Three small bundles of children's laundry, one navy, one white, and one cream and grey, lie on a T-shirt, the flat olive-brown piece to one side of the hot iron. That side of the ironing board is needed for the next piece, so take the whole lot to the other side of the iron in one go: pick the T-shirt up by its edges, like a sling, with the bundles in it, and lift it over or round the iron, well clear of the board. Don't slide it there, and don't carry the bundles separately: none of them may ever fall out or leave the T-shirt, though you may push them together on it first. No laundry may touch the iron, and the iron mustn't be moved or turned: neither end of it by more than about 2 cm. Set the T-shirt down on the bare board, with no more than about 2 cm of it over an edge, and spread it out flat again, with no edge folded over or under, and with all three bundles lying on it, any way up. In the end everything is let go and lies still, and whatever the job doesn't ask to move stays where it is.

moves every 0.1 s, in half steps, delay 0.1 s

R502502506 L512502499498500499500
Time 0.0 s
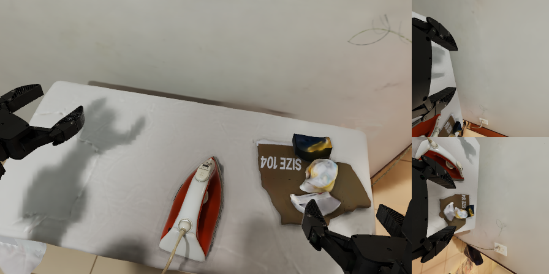C558 R558625294504559581600503493106e603617186 L431622349547525585587499451105e402649231

R503504512496500501500 L524502496494500500500
R506506521492500502500 L549500491489500499491
R508508531492502500500 L568498490487498499491
R511512543488502501500 L596498487482500496483
R513516550486502502500 L609496481478500495487e490474586
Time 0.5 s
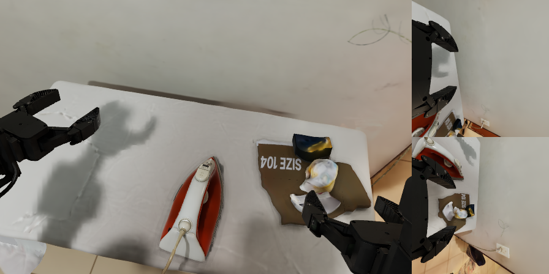C558 R559628299504564577600504492106e607610192 L443625347545535582589493455096e405649239

R513508534492502500500e527440530 L574492489487502497491e457470555
R512510538490502501500e520446542 L585504484475496498484e477466578
R514516554484502500500 L622506476466494497487e488458596
R520516569482504501500 L664508464455494495478e492448610
R515514573483502505500 L691512455447494495484e503440621
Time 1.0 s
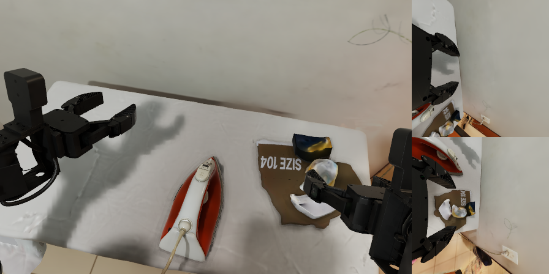C558 R564632311505574567599503489106e611601207 L462624347546540579589486456074e407645253

R515514573483502505500 L705530445435494499477e528438627
R518514574482504503500 L710548440428494503484e557436628
R515516573482504503500e479480584 L703562440430496508479e554426624
R515518571483502505500e480468580 L684558447442498509485e548420611
R519520572482502503500 L645550463460500506483
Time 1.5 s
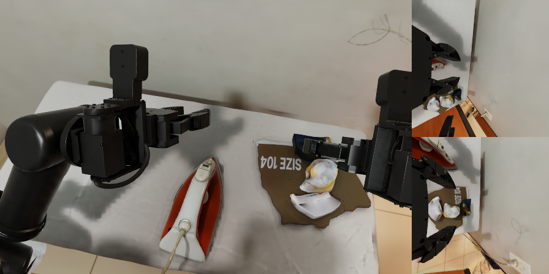C558 R568637328504584554599505486106e604603230 L504629337545568558589465471045e415635273

R515526573480504503500 L617546475472500503489
R515530573480504503500 L602556479473498499490e561484521
R518534574480504503500e449454588 L592564480475498498494
R519534570480504503500e444448583 L572572483479498499500
R521530563482504501500 L560572484484498500500
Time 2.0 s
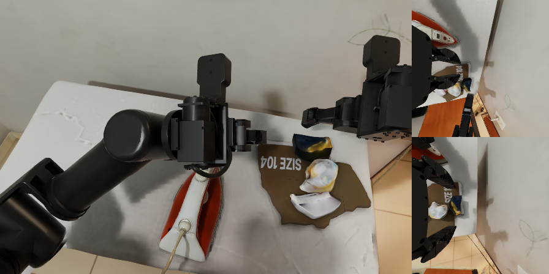C558 R572646346503592539598504482106e593595250 L529643332545579541589459481031e428628282

R513524550486504502500 L543566489485498500500e511488510
R509520541488504503500 L536556488487500499500e500482516
R508512529492502502500 L518538499494498502500
R505504519494502502500 L515526496494500502500
R503500510 L510512497e499488511
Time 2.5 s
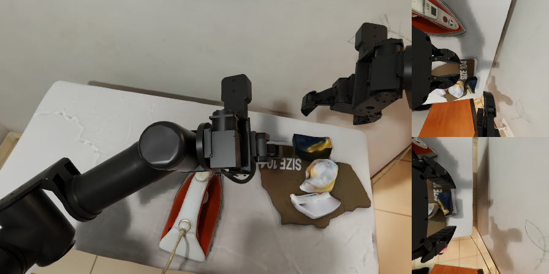C558 R575652355501595530598505480106e579585264 L537655330545583535589458486031e432627282

R501498504 L504504499e492486510
hold
hold
hold
hold
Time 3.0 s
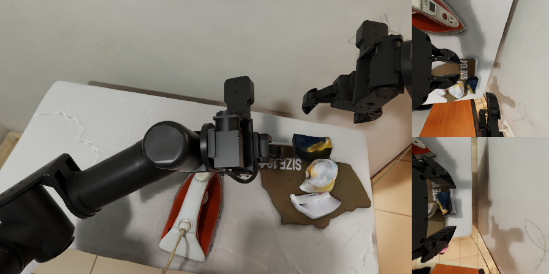C558 R575651356502596530598505480106e577583266 L537656330545583534589458486031e432626283

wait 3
R498512501500500500486
R498526501500500500486
R498548499498500501461
R499560498496500499467
R499566498494500500460
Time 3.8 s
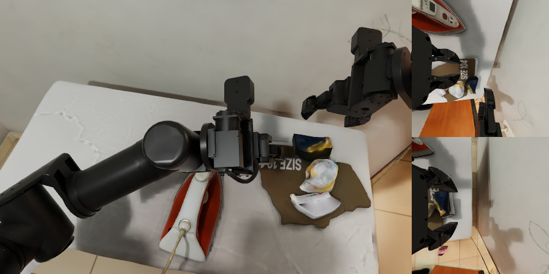C558 R575659356501596529598504480073e575585266 L537656330545583534589458486031e432626283

R498564499496500501465
R499554496496500499467
R497548490496500499478
R489530489494500502489e483504507
R485518483490502503500
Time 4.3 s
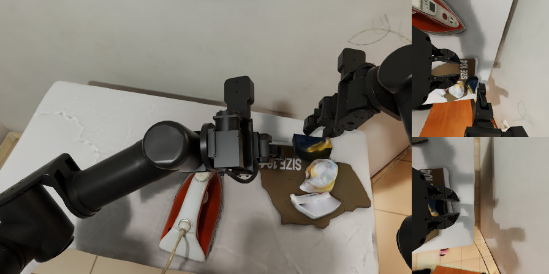C558 R573671354500597525598505480032e570587269 L537656330545583534589458486031e432626283

R483504484490502501500
R477500485492500502500
R481500484494500502500
R481500484494500502500
R477502483495500503500
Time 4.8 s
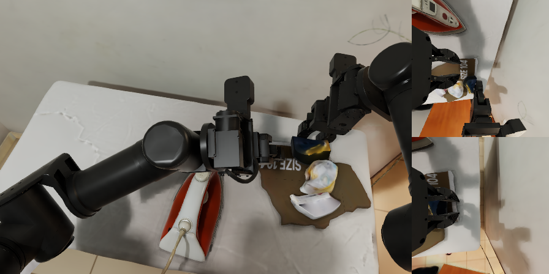C558 R568672351499598518598504480031e566587270 L537656330545583534589458486031e432626283

R479502483494500502500
R477502483494500502500
R479502485494500502500
R485500491
R493498498
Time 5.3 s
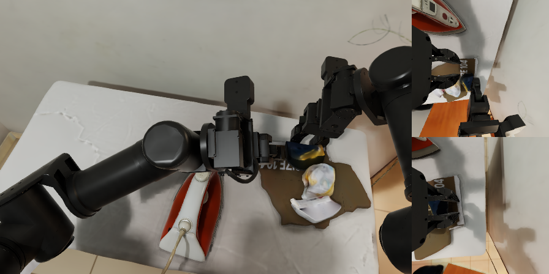C558 R563671347498599514598504480031e568588269 L537656330545583534589458486031e432626283

R505484509504500499500e525494491
R513470517510500499500e534490487
R534444512509500494500e532478489
R524424506
R526420495505498505500e535470484
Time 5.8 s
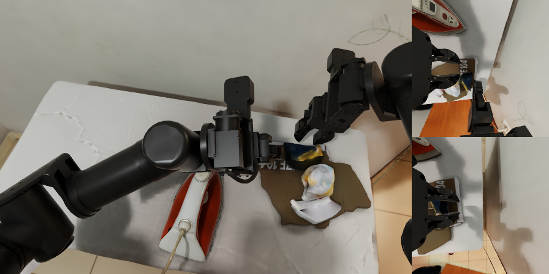C558 R566662349499598517598505480031e575586266 L537656330545583534589458486031e432626283

R539430483508498508500
R573462456512494515500
R582482441518490522500
R590500433519492524500
R581504433519490524500
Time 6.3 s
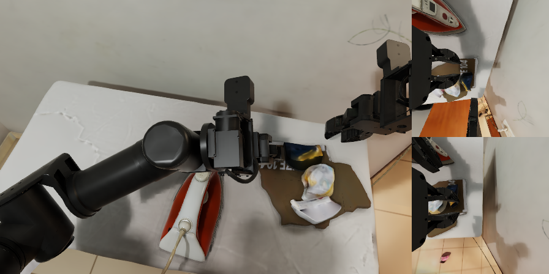C558 R581652339482594529597522488031e593585251 L537656330545583534589458486031e432626283

R571514433519488524500
R569520434519490524500e566504391
R554522446515492519500e547496413
R546522455509494512500
R519514476504498507500
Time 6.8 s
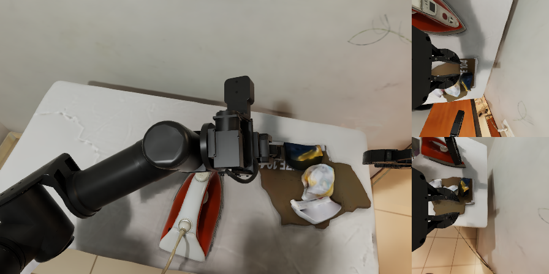C558 R595655326462583540591542501031e608587230 L537656330545583534589458486031e432626283

R510508491
hold
hold
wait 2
R501506496 L499508496500498500500
R501514489 L498514492500496500500
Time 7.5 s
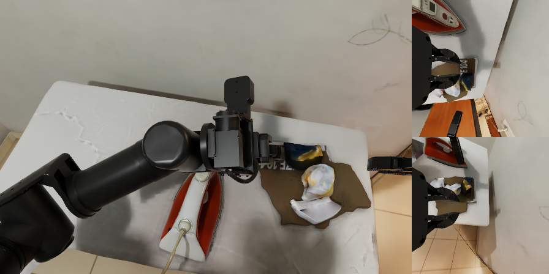C558 R597657325461583541591542501031e610588227 L537656330545583534589457486031e432626283

R505532480 L498534486500494500500
R506546478500498500500 L498550484500494500500e482506496
R503558481 L498562486e479502499
R501562487 L494562493
R500556492 L498554499
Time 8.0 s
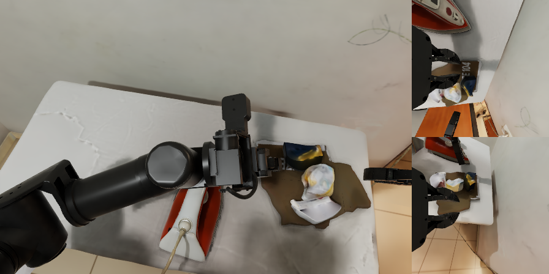C558 R597667322461582541591542502031e610591224 L538666328544582536589457489031e429628282

R501548496 L495552497
R499534498 L498536499
R499524498 L498528499
R501516498 L498518501e498492507
R501512498 L498514499e496490509
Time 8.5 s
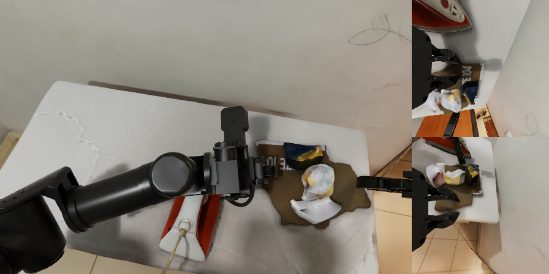C558 R597674321461583541591542502031e610593224 L537675328544582536590457489031e428629280

R501508498498500499469 L498506501501498502469
R501508496498500499469 L500502500501498502469
R499506496498500499478 L502502499501500502478
R503506495499502498488 L501502498500502500490
R503504497499500498488 L501502498500502500490
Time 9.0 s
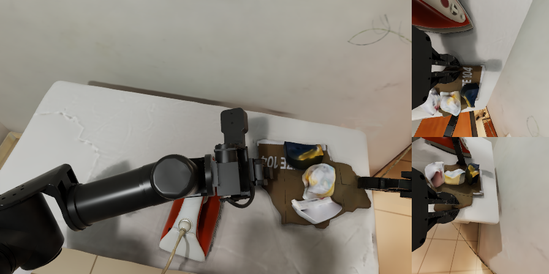C558 R597675322461583541591542502013e609594225 L537675328543583536590458490010e428628281

R503504497500500500488 L499500498500500500490
R503504497
R503504497
R503504497
R503504497
R503504497
R503504497
R503504497
R503504497
R503504497
R503504497
R503504497
R503504497
R503504497
R501500498499500498490 L500498500501500502490
R501498498499500496490 L502496499499500504490
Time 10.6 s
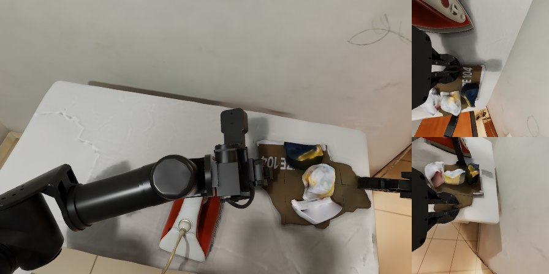C558 R597675322461583541591542502013e609594224 L537675328543583536590458490010e429628282

R501490498498500492490 L502488499500500508490
R501484498499500488490 L502484501501500510490
R502476499499500488490 L505480503503502512490
R499470504501500487490 L505478505503500512490e519466526
R496468507503500489490 L505476505503500512490e518460528
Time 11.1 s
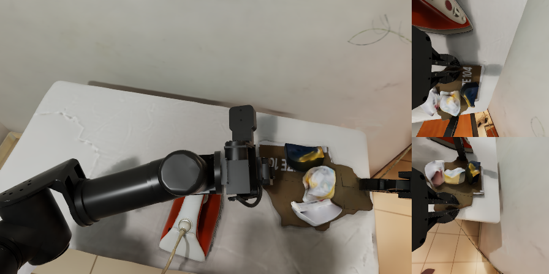C558 R597673320469587538595533501012e610592224 L537672327535586536593466490010e433625284

R494466510504500491490 L504474507503500512490
R494466508502500491490 L507474504503500510490
R492466508502500491490 L507474504503500510490
R490464509502500493490 L507474504503500510490e519456524
R490464509502500493490 L508474506502500508490e515450527
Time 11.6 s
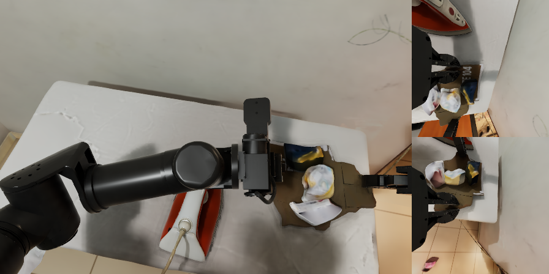C558 R596668320477590537597525500012e610591224 L539667327527589537596475490010e438618288

R493462512 L506468509502500506490
R495460512501498498490 L504468507
R497458511500500500490 L502466508498500501490
R497456513498500501490 L502464508496500501490e500452523
R499466513 L502470508e496446524
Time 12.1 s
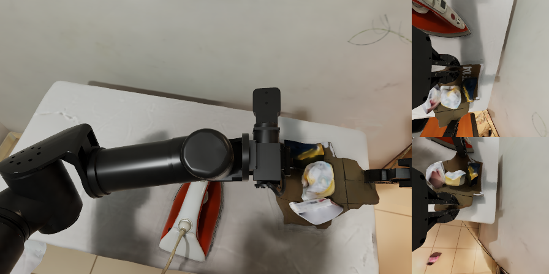C558 R595661320479592534598522500012e610589226 L540660326525591534597477490010e440611292

R498472515 L497478513
R498482509 L498490507
R498486509 L499494504
R498490507 L499496504
R498490507 L499496504
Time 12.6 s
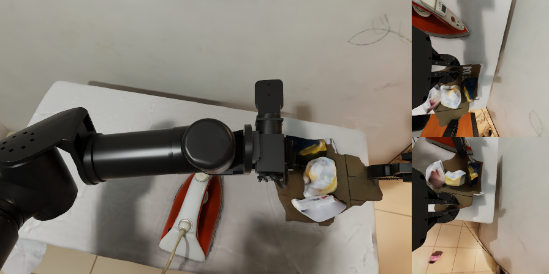C558 R595659321479592534598522500012e609588228 L540658328525590535597478490010e440606294

R498490507 L499496504
R498490507 L499496504
R500492506
R499494504
R501496504
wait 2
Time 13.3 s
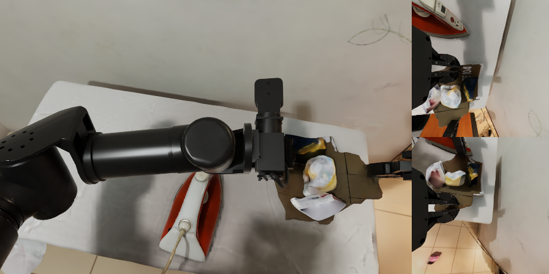C558 R595658322479591535598522500011e609587228 L540657328524590535597478490010e439604295

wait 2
R494492502 L496494499
R490484501 L492486500
R480470503 L482468503498500499491
R474458505498500501490 L476454504e472452518
R463440508 L467436507e463436522
R459430509 L459426509
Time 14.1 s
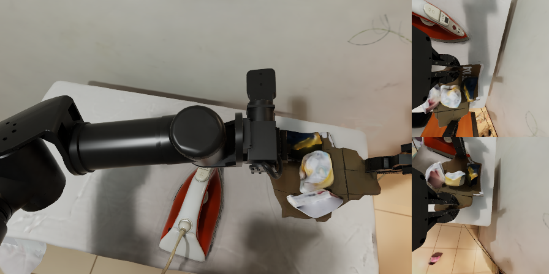C558 R590649322479591534597523499011e609584230 L534649329525591533597477491010e434599297

R455424508498500499490e493458520 L455420508500502500491
R454424506e490452523 L456418507
R453428510 L449418511499500498491e450436507
R446434508498500499490 L442426509e443432505
R430446510 L427436515
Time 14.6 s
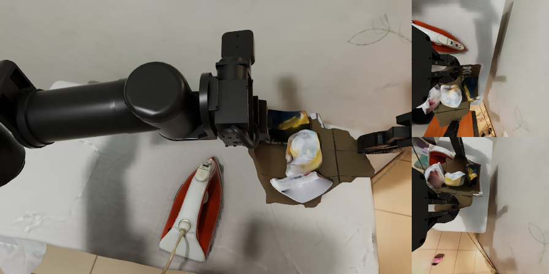C558 R577630324479592533597523498011e607576235 L521631330525592531597477491010e421587298

R420454511 L421448513501502502491
R407472508 L408462512
R399482510 L402470514e408468475
R391492510 L394482514e402470468
R389496511 L389486517
